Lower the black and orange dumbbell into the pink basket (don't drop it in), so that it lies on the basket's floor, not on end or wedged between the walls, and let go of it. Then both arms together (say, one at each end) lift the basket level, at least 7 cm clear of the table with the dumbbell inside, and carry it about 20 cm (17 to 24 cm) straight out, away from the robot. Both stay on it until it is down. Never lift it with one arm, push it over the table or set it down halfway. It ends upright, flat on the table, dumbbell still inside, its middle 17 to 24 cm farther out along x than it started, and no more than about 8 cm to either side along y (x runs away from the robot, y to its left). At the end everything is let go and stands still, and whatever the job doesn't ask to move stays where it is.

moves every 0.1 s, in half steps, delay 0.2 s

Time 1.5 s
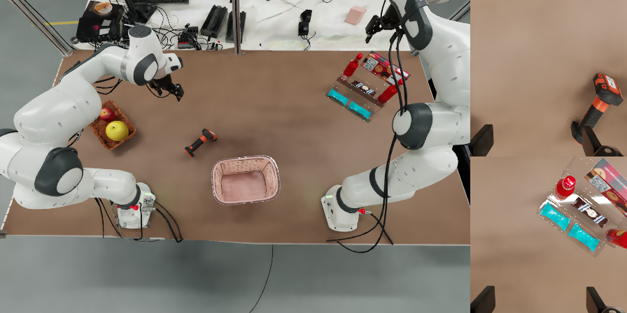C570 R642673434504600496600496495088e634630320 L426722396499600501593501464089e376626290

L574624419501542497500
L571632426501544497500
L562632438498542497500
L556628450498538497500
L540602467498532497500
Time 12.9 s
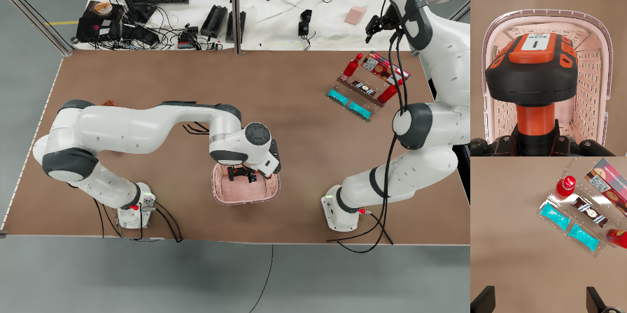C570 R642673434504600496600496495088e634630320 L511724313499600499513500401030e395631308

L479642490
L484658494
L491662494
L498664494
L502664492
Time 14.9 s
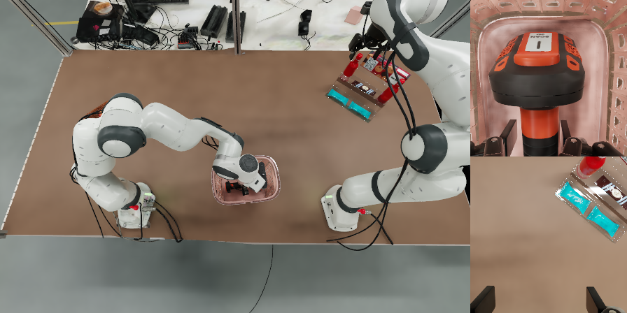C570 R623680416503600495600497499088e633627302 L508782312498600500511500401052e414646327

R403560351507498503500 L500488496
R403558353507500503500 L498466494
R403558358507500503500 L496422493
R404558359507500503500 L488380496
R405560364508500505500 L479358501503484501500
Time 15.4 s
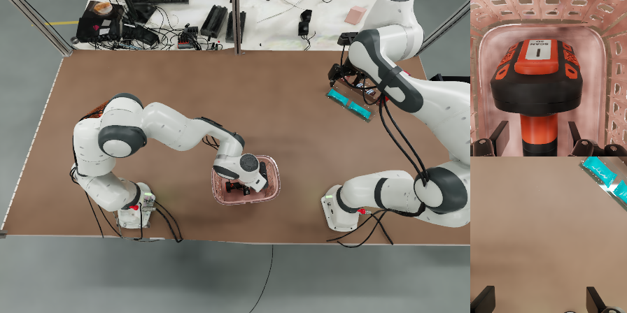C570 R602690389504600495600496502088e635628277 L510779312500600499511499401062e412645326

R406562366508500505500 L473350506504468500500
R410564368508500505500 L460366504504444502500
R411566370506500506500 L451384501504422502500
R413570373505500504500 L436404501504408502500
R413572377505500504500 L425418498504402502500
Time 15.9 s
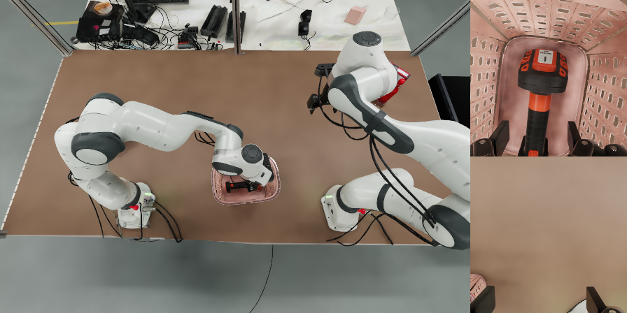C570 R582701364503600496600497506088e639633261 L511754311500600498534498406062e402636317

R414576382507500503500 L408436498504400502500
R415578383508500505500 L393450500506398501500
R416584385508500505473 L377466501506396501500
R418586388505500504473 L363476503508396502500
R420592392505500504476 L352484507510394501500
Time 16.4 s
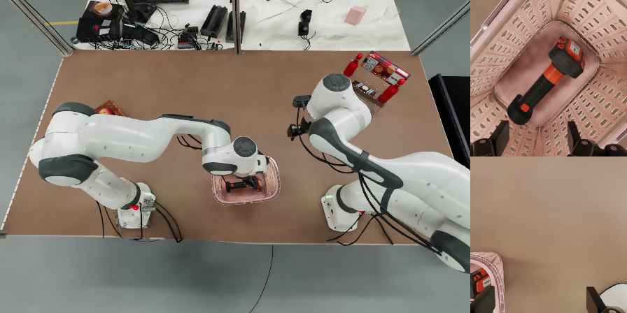C570 R564715341502600497600498509085e643638253 L501741308499600496582498443062e390629300

R421594396505500504486 L347488511512394500500
R430592410503500505495 L366490513512408497500
R436588420 L386490515511424495500
R450570442 L420490513510450493500
R461554458499502503500 L448494512507470493500
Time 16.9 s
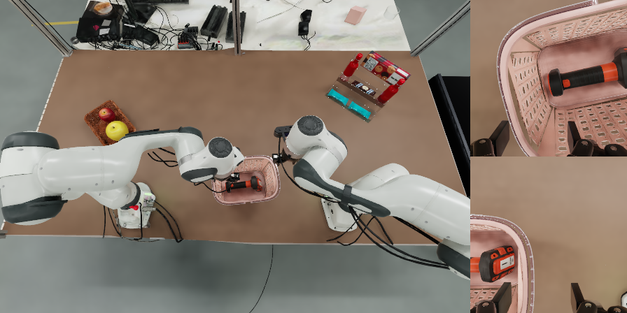C570 R550731321501600500599499512061e644639251 L479739307496600497600503497062e376628280

R475532476 L469496508505482492500
R484518486 L479500504501488494500
R490508492 L483502504501492494500
R494504494 L485502503498494494500
R494504494 L485502503498494494500
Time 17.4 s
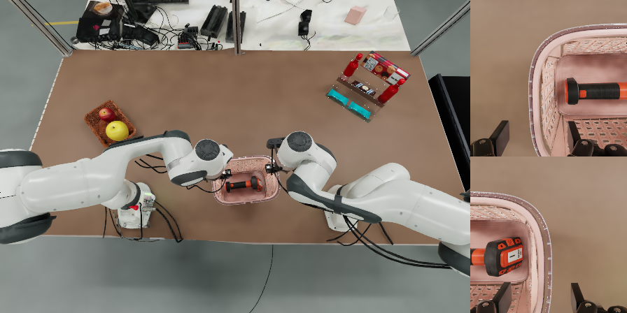C570 R546738317501600500599499512061e643638253 L475738308497600500600503508062e370630271

R494502494 L487502501498494494500
R494502494 L487502501500494496500
R494502494 L487502501500494496500
R494502494 L487502501500494496500
R494502494 L487502501500494496500
R497504495 L487502501501494494500
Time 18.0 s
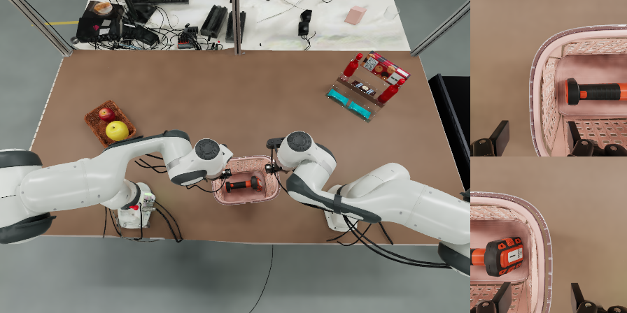C570 R545738317501600500599499512061e643637253 L475738308497600500600503508062e370630271

R498504497 L488502500501496494500
L491500501501498494500
L497498502
hold
hold
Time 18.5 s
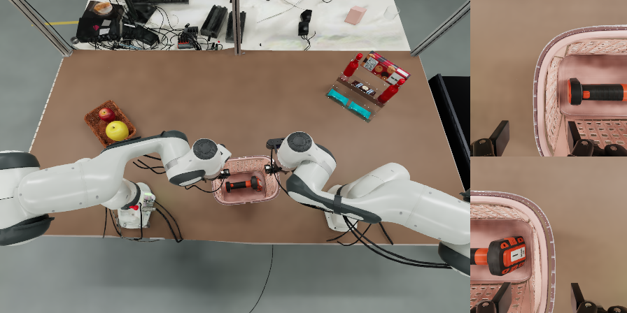C570 R545738316500600500599500511061e643638253 L473738308498600500599502510062e368630270

hold
hold
hold
hold
hold
hold
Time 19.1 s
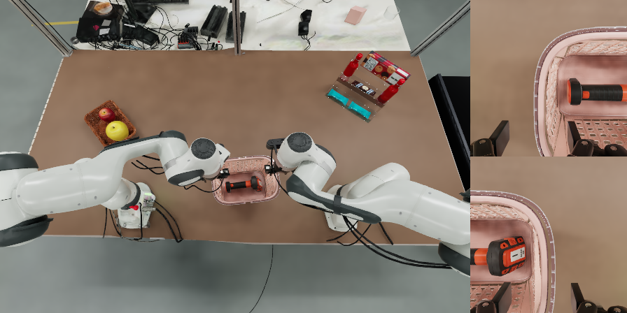C570 R545738316500600500599500511061e643638253 L473738308499600500599501511062e368630269

hold
hold
hold
hold
hold
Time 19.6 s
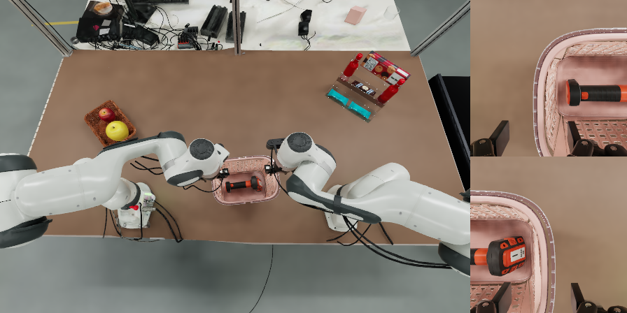C570 R545738316500600500599500511061e643638253 L473738308500600500599500510062e367630269

R500514500 L499516498
R501530502 L499532498
R503554501 L498558497
R504574502 L498578494
R503584501 L500590493
R501588502 L503594493
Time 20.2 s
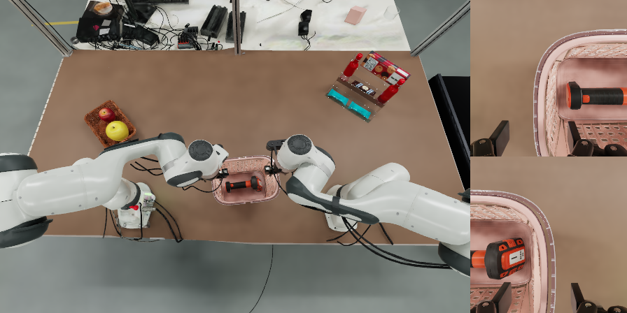C570 R545742316499600501599501511061e642637254 L472742309501600501599499510062e368630269

R498576501 L507580496
R497564502 L508568497
R494540502496500498460 L509544499498496504460
R494522502496500498460 L509526499499496503460
R494508502497500499460 L510512501499496503460
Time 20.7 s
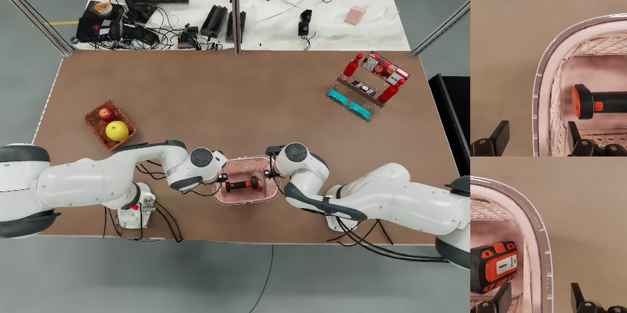C570 R546757316500600502599500511058e637634259 L471757308501600500600499509060e373629275

R495502503497500499460 L508506502502496503460
R495500503497500499460 L508504502502496503461
R495500503499500498470 L507504503502496503471
R504502502498500497479 L497508499500496507481
R506502501498500497479 L497506499502496506482
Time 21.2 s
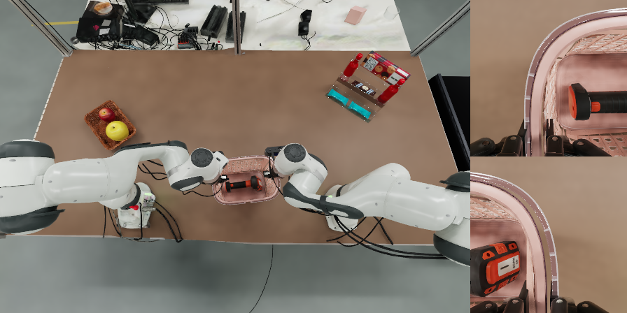C570 R545758316498600501599502510021e635633261 L473757308503600500600497509019e375628276

R506502501498500497479 L497506499502496506482
R506502501 L497506499502496506490
R506502501 L497506499502496506490
R506502501 L497506499502496506490
R506502501 L497506499502496506490
R506502501 L497506499500498507490
R506502501 L497506499500498507490
R504502502 L497506499500498507490
R504502502 L497506499499498506490
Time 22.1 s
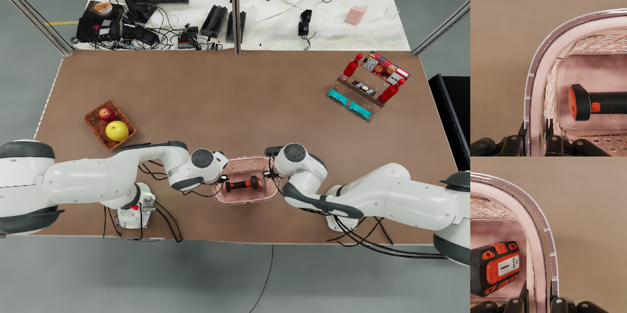C570 R545758316498600501599502510020e635633261 L473757308503600500600497509019e375628276

R506502501 L497506499499498506490
R506502501 L497506499499498506490
R506502501 L497506499499498506490
R506502501 L497506499499498506490
R506482501 L497484499499498506490
R506460501 L497464499499498506490
R504426500 L497428499499498506490
R502392499 L493396500
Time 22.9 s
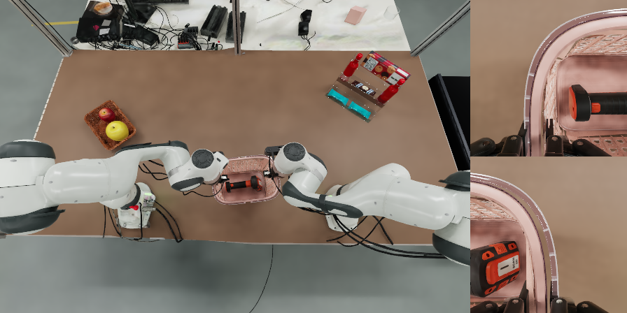C570 R545758316499600500600501509020e635633260 L473757308502600501600498509019e375628276

R499368503 L492370503
R497356502504494500490 L491358501
R496362524506494501490 L491362523
R496372545504494502490 L491372544
R495408584503494501490 L491406585
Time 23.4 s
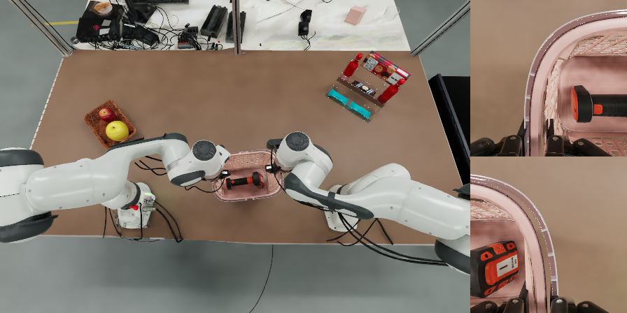C570 R546739318501600499600499508021e639636255 L474739310500600500599500512020e370629271

R496440619503494501490 L491438618
R498466640 L491466641
R496484648499494498490 L490482647496504505490
R495494651497494499490 L490492650494504506490
R496498653498494497490 L491498651494504506490
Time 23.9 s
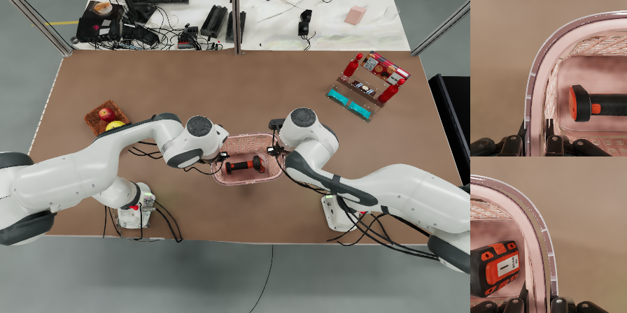C570 R546728338499600501600501508020e635634259 L474727329502600502599498512019e370629273

R498514644498494497490 L493514643496504505490
R497528635498494497490 L493530636496504505490
R498556599499494498490 L491558601496504505490
R497578569501494497490 L492578572496504505490
R496592538501494497490 L491594541498504504490
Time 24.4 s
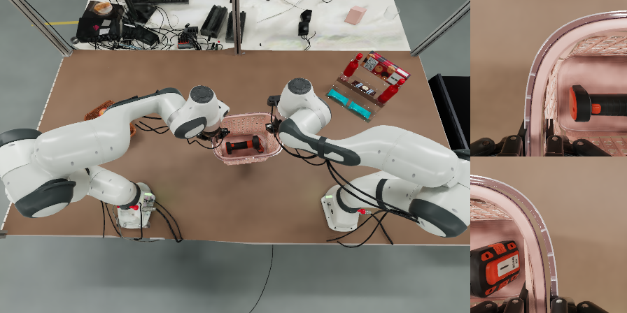C570 R546732363499600499600501508020e625628278 L474731354502600501599498512019e379627287

R496600519503492498490 L491602523
R495598508505494497490 L490602511
R497596502506494498490 L490598507
R496574500506496498490 L489576505
R496554500506496498490 L490556507
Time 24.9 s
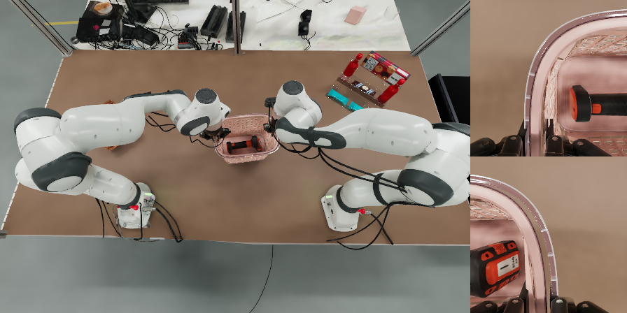C570 R546748368499600497600501508020e621627292 L474748359501600499599499511019e384627300

R497536502508496497490 L489538509
R497526502509496499490 L489530509
R497524502509496499490 L488526508
R496530500509496499490 L488532508
R494530502507496500490 L488532510
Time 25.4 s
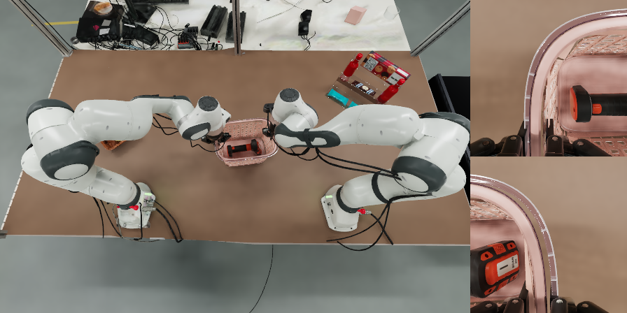C570 R546758367500600496600500509021e619627299 L474757358501600499599499511019e386628307

R495528503507498500490 L488532510
R495526503506498501540 L486530511499502503540
R495526503506498501540 L487530513498502501540
R495524503506498501540 L487528513498502501540
R489518505507498503540 L493520512499502498540
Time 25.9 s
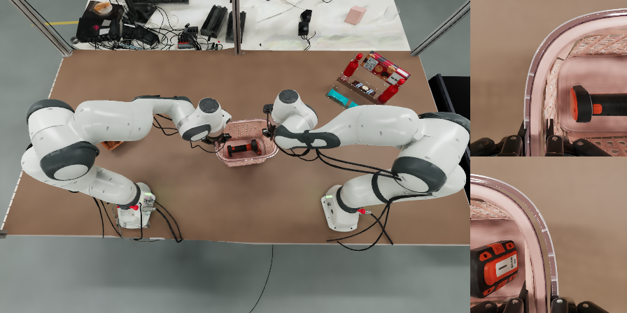C570 R547759367502600497600499510029e619627300 L473758358500600501599500511028e387628307

R484506505508498505540 L501508509501502497540
R482496505508498505540 L503498508502502499540
R482476505508500505532 L503478508502502499532
R482458505508500505524 L503460508502502499523
R483422504508500505515 L503424508502502499513
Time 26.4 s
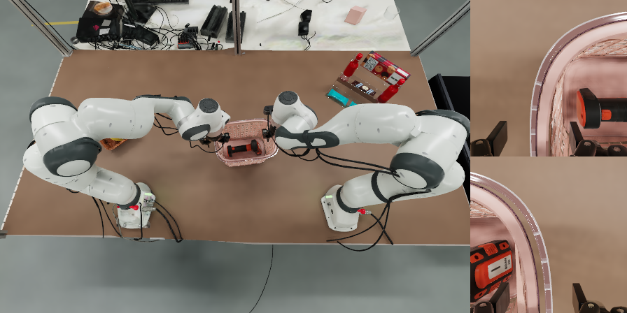C570 R547761367502600496599498510073e619627300 L472760358499600499599501511075e387628308

R484390501508500505506 L500392504
R486368500506498506500 L498370501
R486358497506496506500 L497360499
R487378494506496506500 L494380499
R486402493504494507500 L495402496500506496500
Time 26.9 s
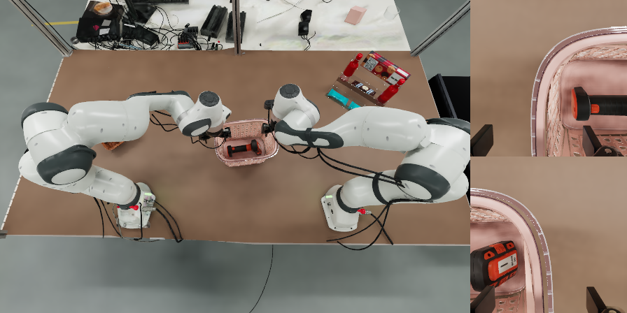C570 R547746369503600498600498508088e620627293 L473746360498600500599502513089e384627302

R485438491502494506500 L497438492498506497500
R483466492502494506500 L499464491495506496500
R481482493500496507500 L501482490495504496500
R481488493500496507500 L503488491493504497500
R481488493500496507500 L503488491493504497500
